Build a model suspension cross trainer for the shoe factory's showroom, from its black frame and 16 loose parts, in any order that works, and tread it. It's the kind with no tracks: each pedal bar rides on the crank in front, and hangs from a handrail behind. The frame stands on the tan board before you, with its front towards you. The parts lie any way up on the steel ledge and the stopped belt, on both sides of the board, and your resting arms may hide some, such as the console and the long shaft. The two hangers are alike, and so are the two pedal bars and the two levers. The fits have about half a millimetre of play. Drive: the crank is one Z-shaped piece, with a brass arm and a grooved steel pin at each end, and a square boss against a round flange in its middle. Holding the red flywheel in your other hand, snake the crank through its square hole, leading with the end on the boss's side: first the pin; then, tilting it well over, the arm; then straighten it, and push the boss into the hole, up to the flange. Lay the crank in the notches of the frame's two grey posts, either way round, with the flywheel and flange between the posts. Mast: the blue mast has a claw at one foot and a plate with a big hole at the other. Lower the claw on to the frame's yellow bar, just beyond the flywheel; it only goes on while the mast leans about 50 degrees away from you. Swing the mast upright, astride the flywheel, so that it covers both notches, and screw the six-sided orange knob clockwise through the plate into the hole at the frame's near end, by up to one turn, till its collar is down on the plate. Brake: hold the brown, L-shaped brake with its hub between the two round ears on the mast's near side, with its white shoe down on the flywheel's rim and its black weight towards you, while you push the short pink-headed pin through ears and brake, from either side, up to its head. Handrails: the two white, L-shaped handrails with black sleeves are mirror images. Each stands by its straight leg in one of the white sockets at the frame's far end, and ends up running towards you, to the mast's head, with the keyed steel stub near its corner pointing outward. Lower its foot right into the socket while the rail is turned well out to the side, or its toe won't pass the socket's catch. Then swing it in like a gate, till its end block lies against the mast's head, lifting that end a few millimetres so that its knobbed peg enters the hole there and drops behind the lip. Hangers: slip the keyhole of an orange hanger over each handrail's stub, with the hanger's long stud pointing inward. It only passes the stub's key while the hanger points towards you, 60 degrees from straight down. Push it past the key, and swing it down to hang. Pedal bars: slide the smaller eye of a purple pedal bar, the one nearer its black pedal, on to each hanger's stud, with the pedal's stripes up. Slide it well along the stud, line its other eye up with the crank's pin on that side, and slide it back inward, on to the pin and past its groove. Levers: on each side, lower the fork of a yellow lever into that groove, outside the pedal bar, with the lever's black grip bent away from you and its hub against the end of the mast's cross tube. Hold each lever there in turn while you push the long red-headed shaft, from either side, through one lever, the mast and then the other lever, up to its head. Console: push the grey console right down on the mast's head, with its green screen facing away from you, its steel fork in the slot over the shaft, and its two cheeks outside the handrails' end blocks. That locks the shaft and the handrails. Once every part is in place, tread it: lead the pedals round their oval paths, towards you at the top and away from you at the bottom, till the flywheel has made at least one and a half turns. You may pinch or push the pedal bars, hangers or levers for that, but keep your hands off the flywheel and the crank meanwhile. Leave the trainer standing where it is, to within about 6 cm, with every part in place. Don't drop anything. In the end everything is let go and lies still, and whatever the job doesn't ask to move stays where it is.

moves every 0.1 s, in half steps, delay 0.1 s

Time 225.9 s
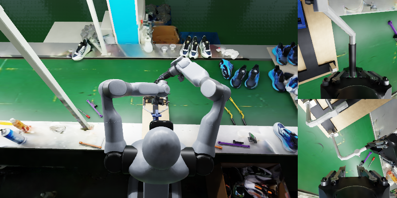C557 R499757449435576505457469416029e578665367 L483780428461585535410457506017e445663371

L504500501500496500490
L502500502500496500490
L504500499500496500490
L504500499500496500490
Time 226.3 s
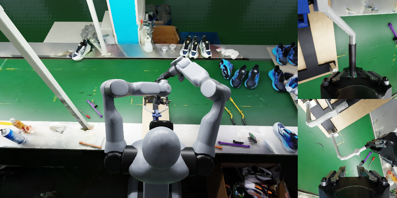C557 R499757449435576505457469416029e578665367 L484780428460585533410456503017e446663371

L504500499500496500490
L504500501500494500490
L504498501
L502500502
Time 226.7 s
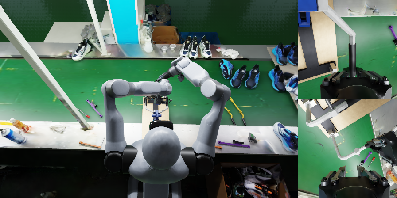C557 R499757449435576505457469416029e578665367 L485780428459585532410457500017e448664372

L500502500502498502490
hold
L502502498
hold
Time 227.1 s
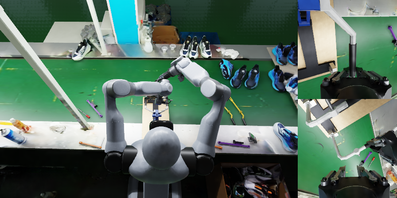C557 R499757449435576505457469416029e578665367 L485780428458585532410456499017e449664372

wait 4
L502504498502500500490
L502504498
L502504498502502500514
L502504498502502498512
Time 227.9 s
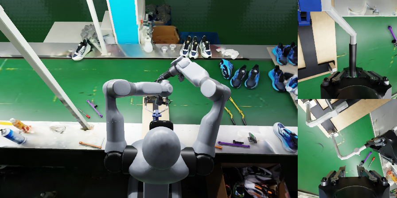C557 R499757449435576505457469416029e578665367 L485780428458584533410456498017e449664372

L500504498500500498510
L496498501
L496498501
L496498501
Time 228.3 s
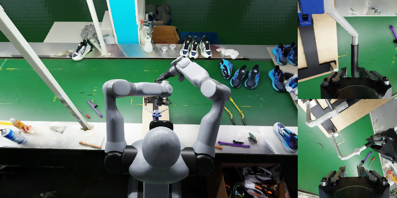C557 R499757449435576505457469416029e578665367 L486781428459585534410457498028e449664372

L496498501
L502486498
L507476493
L521458489
L528446482
L519462492
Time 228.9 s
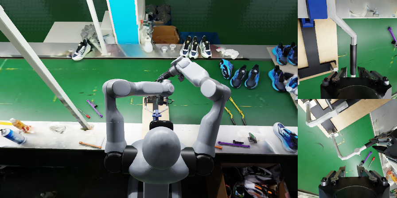C557 R499757449435576505457469416029e578665367 L488776425458585533410457498028e450662370

L506486499
hold
hold
L488494481503486496491
L479488460505472489491
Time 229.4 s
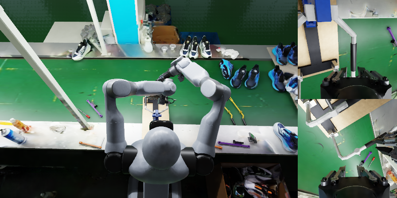C557 R499757449435576505457469416029e578665367 L490772424459585533410458496027e449659369

L474482455506468485493
L474484457508468485500
L472490455508468485500e468466468
L470492455506468485500e469466466
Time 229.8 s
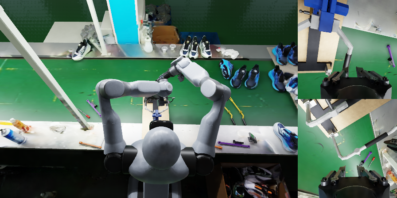C557 R499757449435576505457469416029e578665367 L486770417460587528409467475020e443656366

L465494460506468487500
L465498460508468485500
L465504460506468485500
L465504460506468485500
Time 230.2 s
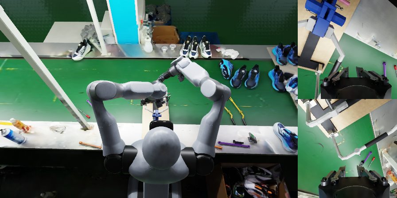C557 R499757449435576505457469416029e578665367 L480769408464590524415479451019e435651360

L463508460506466485500e455484465
L461510461506468485500e457482461
L457512465508468487500
L457516463506466485500
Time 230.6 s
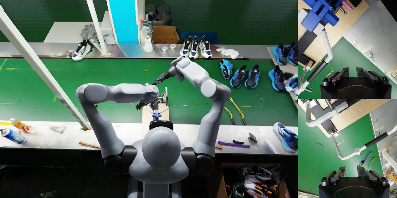C557 R499757449435576505457469416029e578665367 L474770401469593520428491431019e425649354

L457518461506468485500
L457520463506468485500e448498458
L459522463506468485500e454494453
L452522468508466487500
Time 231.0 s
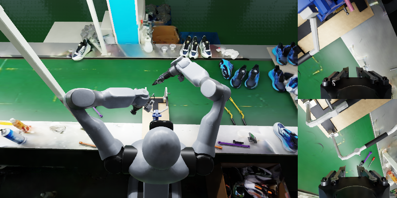C557 R499757449435576505457469416029e578665367 L464774394476596518450504413019e412650346

L453526464506466485500
L455528461504468483500e476478441
L450526468506468485500
L446526469508466487500
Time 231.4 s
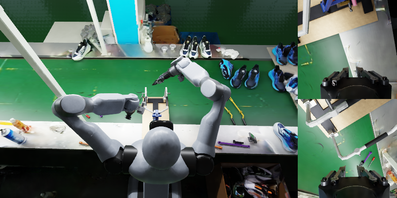C557 R499757449435576505457469416029e578665367 L455779388483597518474513404019e403649336

L451530464506464485500e477490442
L449530464506466485500e471498443
L449532466506466485500
L451532464504466485500
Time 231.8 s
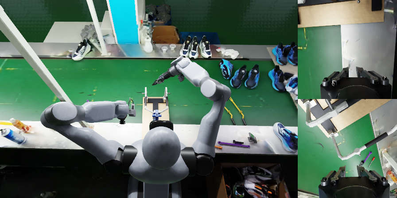C557 R499757449435576505457469416029e578665367 L445785383489597520501520402019e396649324

L453534466506466483500e460520441
L454534468506466483500e470514437
L451534464506466485500
L452534468506466485500
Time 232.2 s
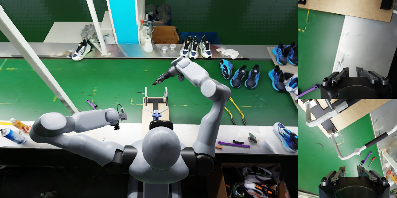C557 R499757449435576505457469416029e578665367 L434791378495597523527524407019e388653312

L455534465506464483500e500492454
L452534468506464483500e518474467
L445534465504466485500
L447534466506464485500
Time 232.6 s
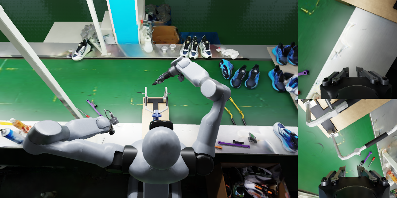C557 R499757449435576505457469416029e578665367 L424798372501596528552523418019e386654303

L448532468506464485500
L449532466506464485500
L448532468506464485500
L450532468506464485500
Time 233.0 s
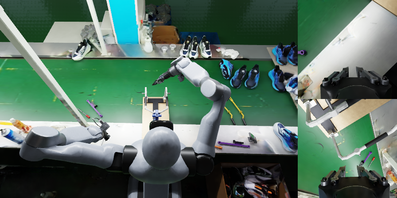C557 R499757449435576505457469416029e578665367 L414804366504594533573520435019e386654297

L448530468506464485500
L449530466506466485500
L467518480503480492500
L471516481501482494500
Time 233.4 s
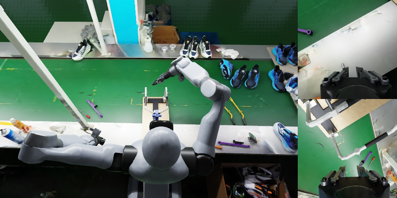C557 R499757449435576505457469416029e578665367 L405809361506592539587514453019e385655295

L474514483505478489500
L469516480503478492500
L480510488501488496500
L487508492503490496500
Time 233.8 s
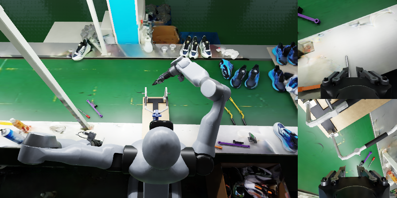C557 R499757449435576505457469416029e578665367 L398812356505591541594510467019e383657294

L487508492503490494500
L485508490501490496500
L485506494501490496500
L489506493501490496500
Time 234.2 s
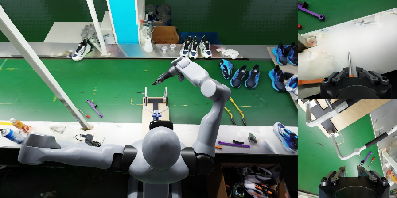C557 R499757449435576505457469416029e578665367 L395814354505590543596507474019e383658293

L489506493503492496500
L489506493503492496500
L491506493500494498500
L498502498
